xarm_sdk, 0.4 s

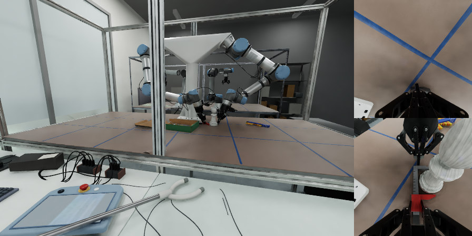R 278 171 21, -18 33 -93, 88 48 0, 26. L 215 307 19, 19 -33 -92, 87 48 0, 0. Camera 1688 256 341, -95 -23 -20, -24 97 0
right.set_servo_cartesian([278.0, 171.2, 21.0, 179.9, -22.2, 118.8])
right.set_gripper_position(255)
left.set_servo_cartesian([215.4, 307.0, 19.1, 180.0, 22.5, 119.0])
left.set_gripper_position(0)

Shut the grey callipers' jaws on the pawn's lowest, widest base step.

right.set_servo_cartesian([278.0, 171.2, 21.1, 179.9, -22.3, 118.8])
right.set_gripper_position(0)
left.set_servo_cartesian([217.6, 302.7, 19.1, 180.0, 22.4, 119.1])
